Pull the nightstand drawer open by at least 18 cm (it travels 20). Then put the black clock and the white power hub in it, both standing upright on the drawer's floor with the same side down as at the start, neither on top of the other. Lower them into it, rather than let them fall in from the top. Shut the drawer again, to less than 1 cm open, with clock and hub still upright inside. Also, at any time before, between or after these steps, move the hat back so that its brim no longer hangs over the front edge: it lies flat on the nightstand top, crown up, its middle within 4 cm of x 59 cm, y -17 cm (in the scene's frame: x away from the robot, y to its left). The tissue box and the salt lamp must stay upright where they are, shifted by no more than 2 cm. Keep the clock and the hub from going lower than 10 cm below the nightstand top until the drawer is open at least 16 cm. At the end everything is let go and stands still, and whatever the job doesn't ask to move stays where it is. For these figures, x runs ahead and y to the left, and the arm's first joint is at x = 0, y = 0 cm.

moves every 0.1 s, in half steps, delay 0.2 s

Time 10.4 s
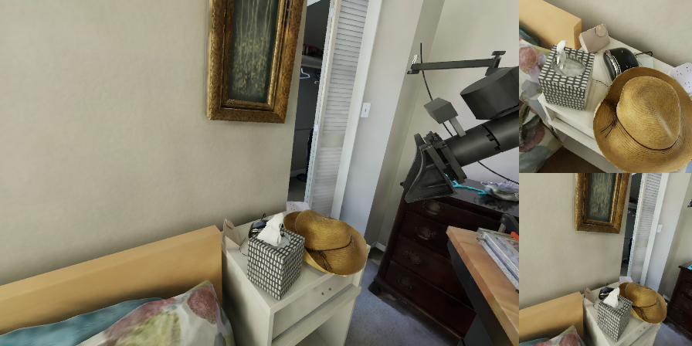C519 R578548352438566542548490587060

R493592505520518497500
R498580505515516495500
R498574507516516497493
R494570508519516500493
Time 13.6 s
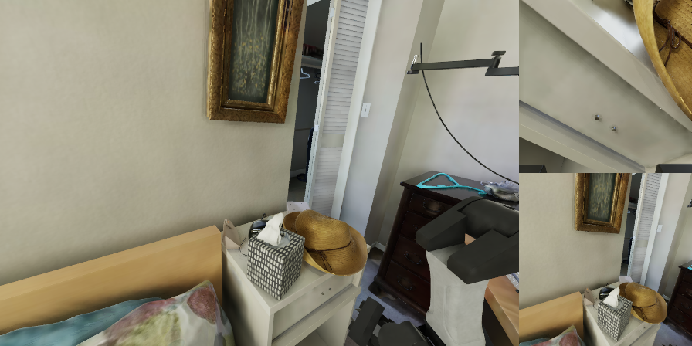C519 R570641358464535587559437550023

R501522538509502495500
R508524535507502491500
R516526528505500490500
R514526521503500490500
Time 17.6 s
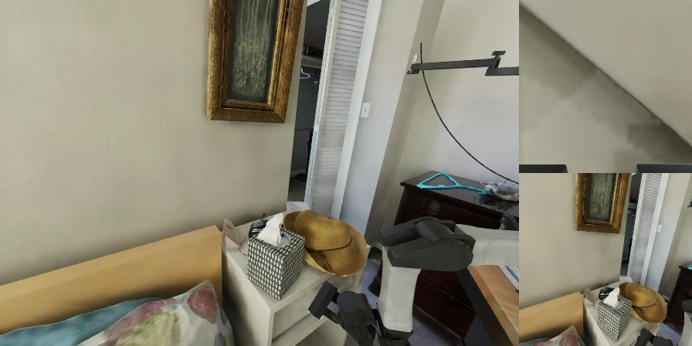C519 R558653384465531589558433546005

R501500510501504497495
R501500510499504498495
R501500510
R501500510
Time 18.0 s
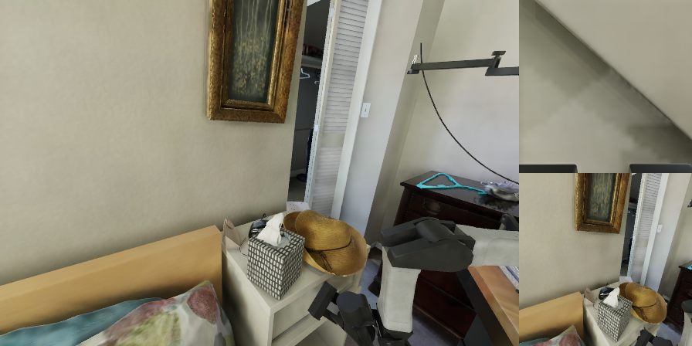C519 R558653384466530589558432546005

R499500509
R501500508
R501500510
R501500510
R499500509
R501500510
R501500510
R501500508
R501500508
R500500511
R501500510
R512500492
R523500475
R540500450
R553500428
R555498434501506497495
R558496429503508497495
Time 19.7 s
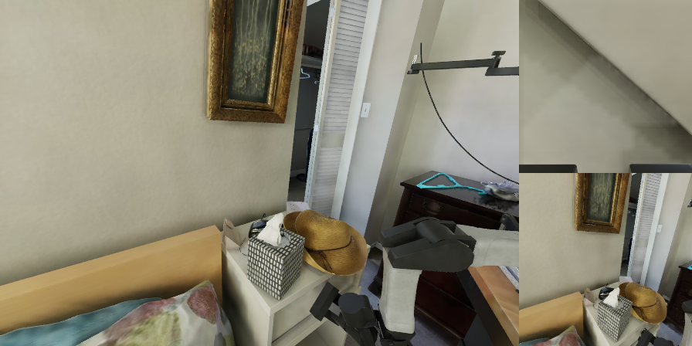C519 R560653381464531588558434547005

R561498428503508497495
R558498435501508497495
R560496428502506499495
R560494424502506499495
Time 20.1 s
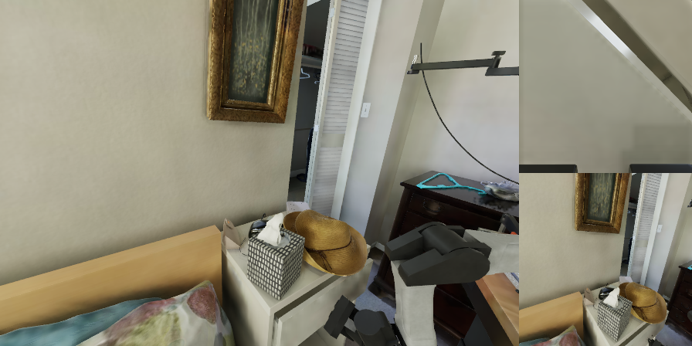C519 R567653371465531589558433546005

R556494431502506499495
R558494429502506499495
R555494432502508499495
R554494437502506499495
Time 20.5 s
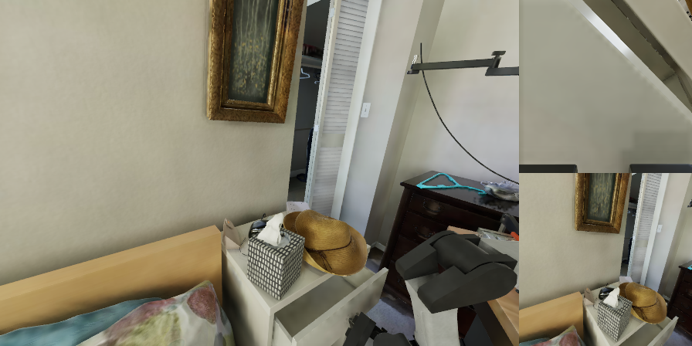C519 R574653360465530589558433546005

R541492454502506499495
R537492461
R533492467
R535492467
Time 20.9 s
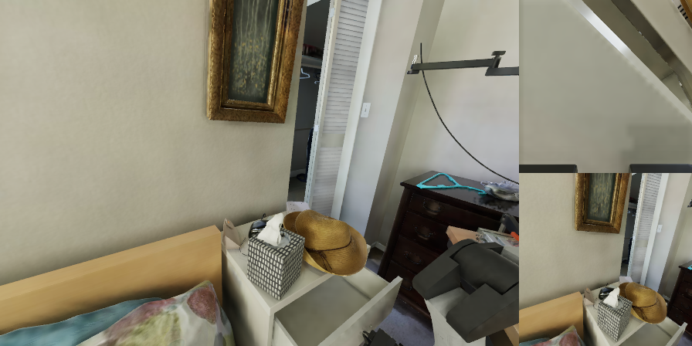C519 R579653353467530589559433545005

R533492467
R530492470
R527492476
R526492478
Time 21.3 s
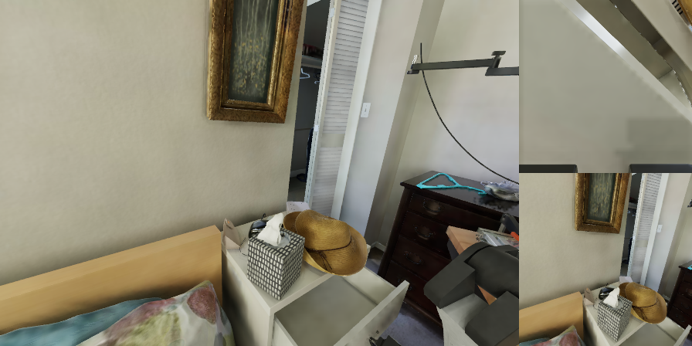C519 R581653349467530590560433544005

R526492478
R526490478
R522490484
R519490489
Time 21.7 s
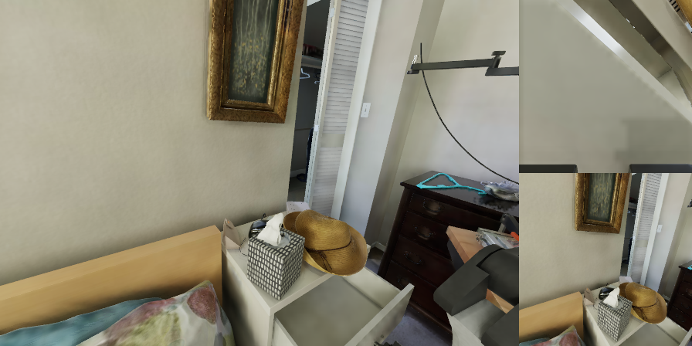C519 R583653346468530590561434544005

R514490493
R515490495504498494495
R515490495504498494495
R513490495504498494495
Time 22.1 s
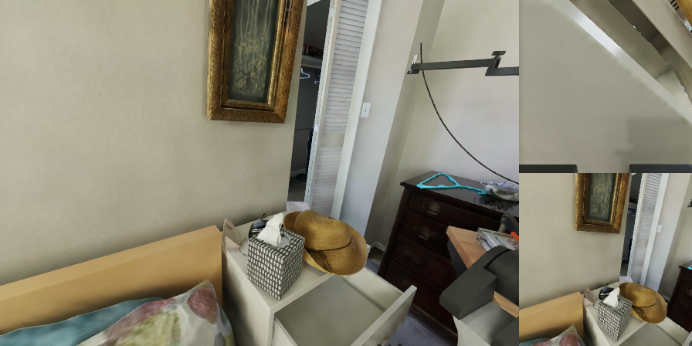C519 R584653345468530590561434544005

R513490495504498494495
R510490499504498494495
R507490502
R504492505
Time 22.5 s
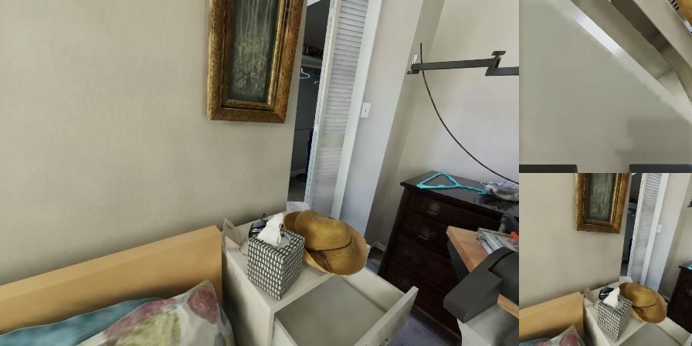C519 R584653344467531589561434545005

R504492505
R504492505
R504492505
R504492505
R504492505
R503492503
R503492503
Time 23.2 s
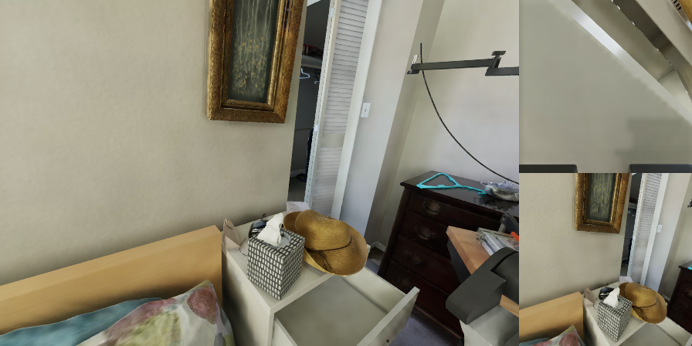C519 R585653344467531589560434546006

R503492503
R504492505
R501492504
R501492504
R501494504
R501494504
